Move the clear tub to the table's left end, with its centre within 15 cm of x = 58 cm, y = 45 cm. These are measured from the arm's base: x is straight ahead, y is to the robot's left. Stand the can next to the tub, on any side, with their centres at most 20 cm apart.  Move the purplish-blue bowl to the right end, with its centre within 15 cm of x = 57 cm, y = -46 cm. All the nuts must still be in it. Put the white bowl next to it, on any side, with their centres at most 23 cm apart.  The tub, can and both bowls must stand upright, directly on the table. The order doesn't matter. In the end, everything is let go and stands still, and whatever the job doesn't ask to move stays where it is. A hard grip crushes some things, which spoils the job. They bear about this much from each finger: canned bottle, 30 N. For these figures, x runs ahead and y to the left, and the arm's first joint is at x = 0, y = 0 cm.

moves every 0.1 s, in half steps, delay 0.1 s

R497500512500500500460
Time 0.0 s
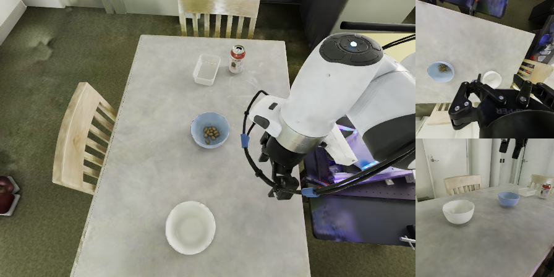C563 R536638291490598483511484402088e651534335

R495500527500500500460
R490500554500500500461
R486500578500500500471
R485500598502500499481
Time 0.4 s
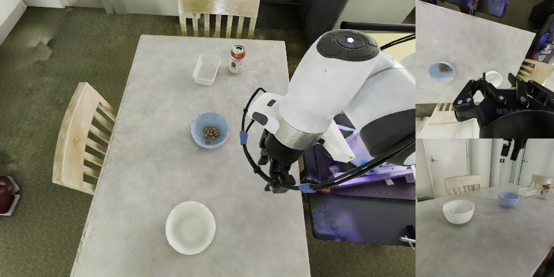C563 R535638294490598483510484402061e651534336

R488500608502500499490
R490498609
R492498608
R494498607504498498500
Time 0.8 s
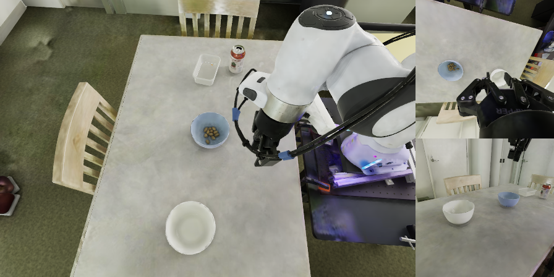C563 R532638308489598482508483402046e650534337

R494496607503500496500
R493496605
R491496606503500496500
R489494605505502496500
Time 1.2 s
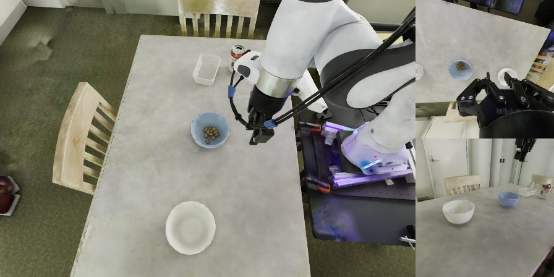C563 R530639323489598483507484402046e650534338

R486494604505502496500
R483494604504502494500
R481496604504502494500
R480496605504502494500
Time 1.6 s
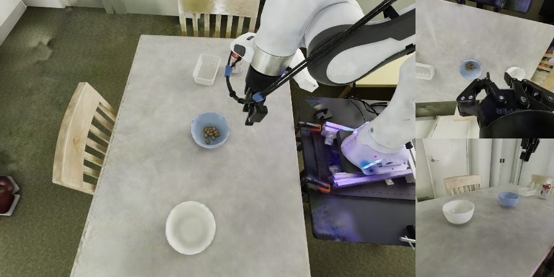C563 R528638337489598485504485401046e649534339

R481498607504502494500
R481498607503502492500
R481498607503502492500
R479498608503502492500
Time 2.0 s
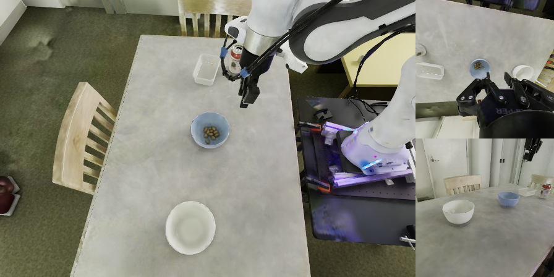C563 R526639352490598486501486401046e644534341

R479500608504504494500
R479502608504504494500
R481504607504502494500
R481504607503502492500
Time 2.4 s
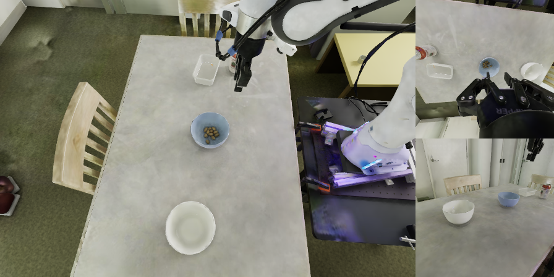C563 R523639366490599487497487401046e638534342

R481504607503502492500
R479506608503502492500
R479508608501502493500
R479510608501504493500
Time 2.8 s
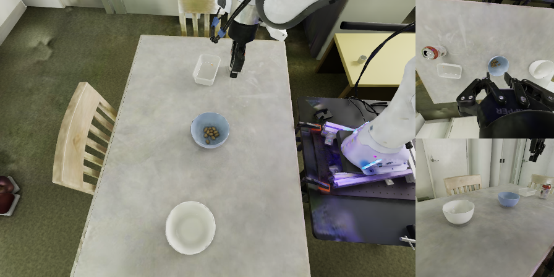C563 R521640381492599489494488401046e631535345

R478510606501504493500
R477512604500504496500
R475512601500504496500
R475514601
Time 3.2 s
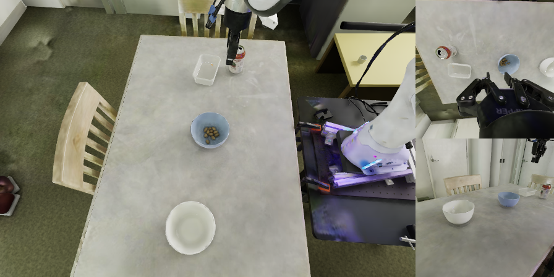C563 R519642396493599491490491401046e623537348

R474516599497504495500
R473518602497504495500
R473520602497504495500
R473524600498504496500
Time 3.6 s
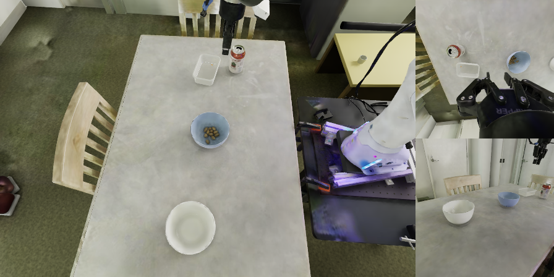C563 R517645410494600492486492401046e615540352

R473528600498504496500
R472532598498504496500
R474534597498502496500
R474536597498502496500
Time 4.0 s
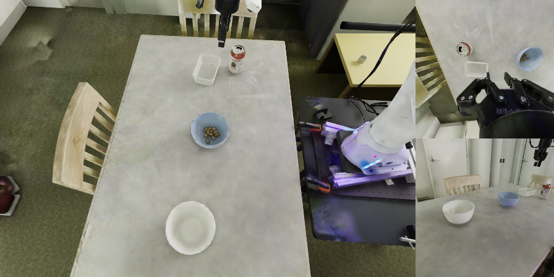C563 R514650424495600493483493402046e606546357

R474538597498504496500
R473542595498504496500
R474548593498504496500
R474554588
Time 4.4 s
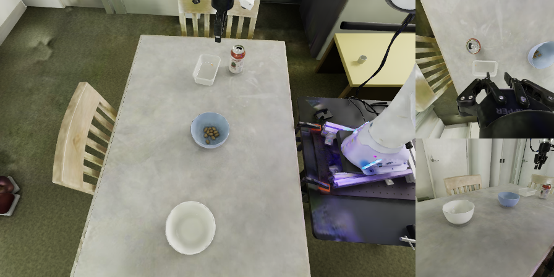C563 R512656437496600495479494402046e598553363

R474560584498502496500
R474564579
R474568575498502496500
R473574568
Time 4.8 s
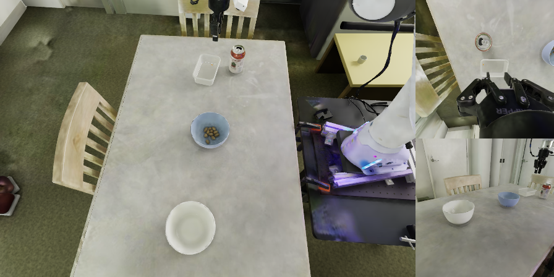C563 R510665449498600496477495403046e591562369

R474580561
R474586552496500500500
R476588547
R476586538
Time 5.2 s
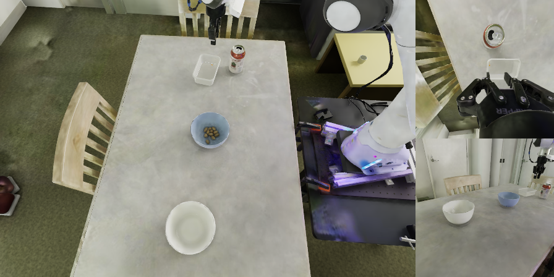C563 R508677457500600496475496403046e585572375

R477576531
R479564526500500504500
R478540519
R481532516
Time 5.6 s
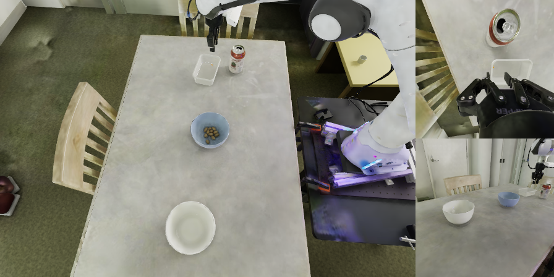C563 R508689460501600495474495403046e582581379

R481526511
R485524510
R486524511
R487524511
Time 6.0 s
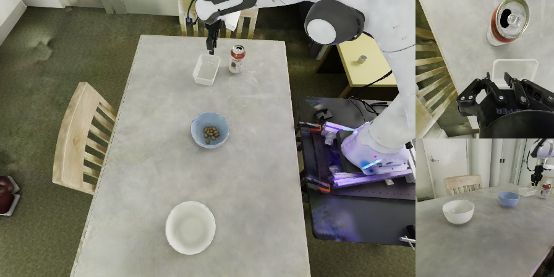C563 R507693460501600495475496403046e581584380

R487522511
R487520511
R486520509
R486514509
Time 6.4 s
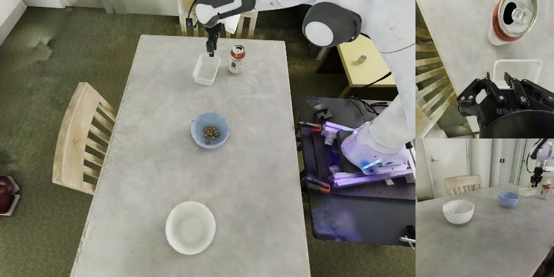C563 R507696461501600495474496403046e581585381

R486510509
R486504509
R486502509
R488500508
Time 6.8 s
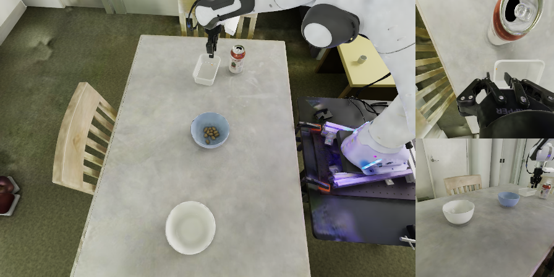C563 R507698461501600495474496403046e581586381

R488500508
R491502509
R495502507
R497502504
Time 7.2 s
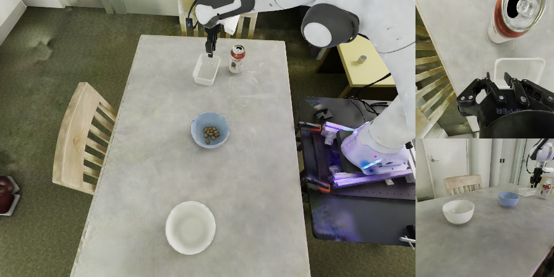C563 R506698462499600495474495404046e581587382

hold
hold
hold
hold
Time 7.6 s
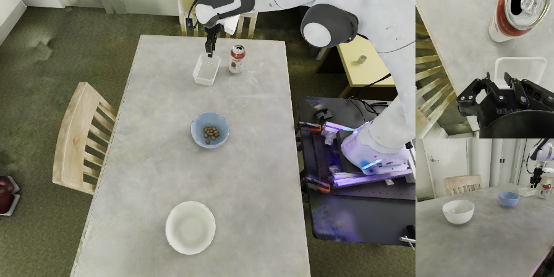C563 R505698462499600495475495403046e581588382

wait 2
R501512497
R501524497
R500536496
R498546496
R499542498
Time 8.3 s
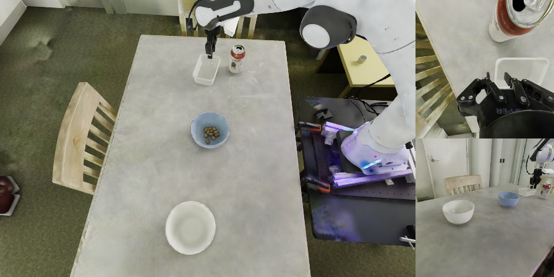C563 R505701462499600495475495403046e581589382

R497536499
R498520501500502500460
R496508502500502500460
R496502502500502500460
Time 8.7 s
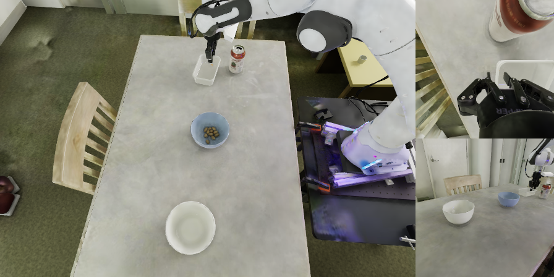C563 R505706461499600495475495403038e580592383

R497498504500502500467
R499500503500502500477
R501500502500502500486
R501502502500502500495
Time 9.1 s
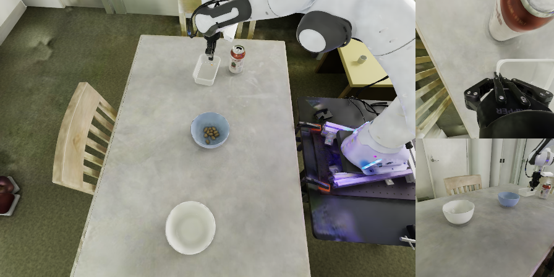C563 R505706461499600495475495403005e580592383

R503502501500502500495
R502502499500500500495
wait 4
R502494499
R502486499
R502468499
R502450499
R502432499
R505418497
R511432495
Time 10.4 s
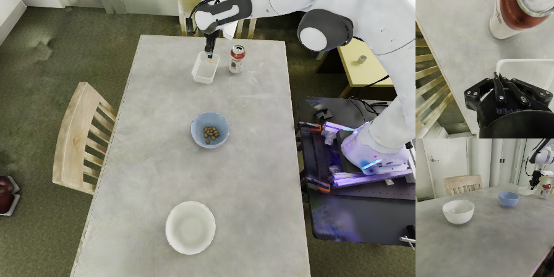C563 R504702462497600496475495403005e580590383

R516450492497500495495
R520468490497500493495
R522480490497500493495
R520482490498500492495
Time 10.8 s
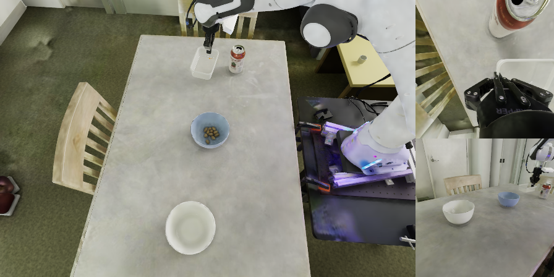C563 R503697463496600496475495403005e581588383

R518482491499500494495
R516482492
R512484492
R509490491
